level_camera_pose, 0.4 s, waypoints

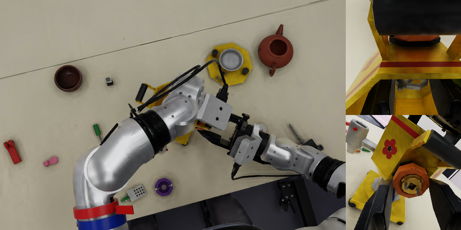R 69 738 145, -93 -1 37, 31 -53 79, 38. L 20 733 164, 0 100 0, -35 0 -94, 33. Camera 833, 0 98 21, 100 0 0
R517685286407499537531447579038 L505683291500600500465500406033

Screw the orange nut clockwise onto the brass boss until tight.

R517684286407499537534460585000 L505683291500600500465500406000
